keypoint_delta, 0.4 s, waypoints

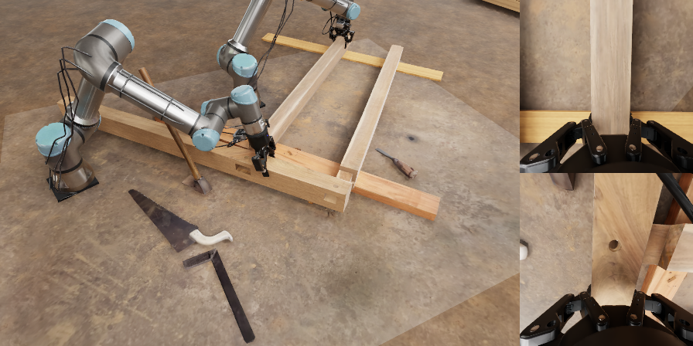R 39 915 939, 31 94 -15, 37 3 93, 73. L 464 936 1983, 1 100 2, -90 0 45, 64. Camera 1023, 0 71 71, 100 0 0

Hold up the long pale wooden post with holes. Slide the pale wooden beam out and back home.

R499500501517501536487499460 L498502493536500480464500516
